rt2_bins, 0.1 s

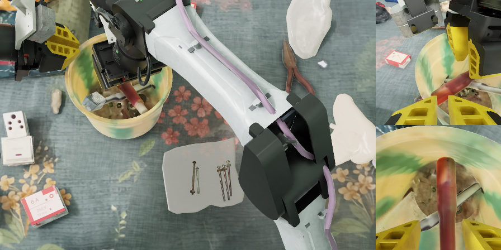R 365 56 123, 12 21 -97, 41 -90 -14, 39. L 397 137 147, 11 -93 -34, -99 -12 0, 10. Camera 0 0 850, 35 -7 -93, -2 -100 7

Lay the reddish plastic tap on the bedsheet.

0 129 129 125 128 128 128 151 128 128 128 128 128 128 227
